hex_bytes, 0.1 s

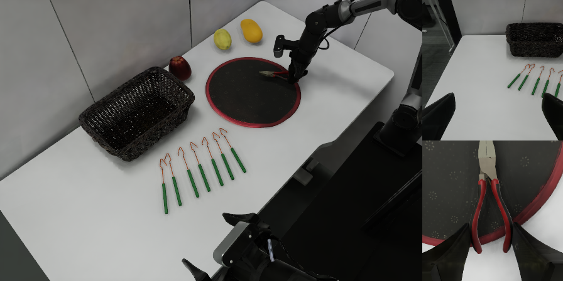R 263 795 773, -15 99 2, 23 2 97, 48. L 2 588 178, -68 47 57, 65 3 76, 100. Camera 839, 1 84 55, 100 -1 0

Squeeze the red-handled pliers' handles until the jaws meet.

8197FA7F2826802732F5D800800800800800800000
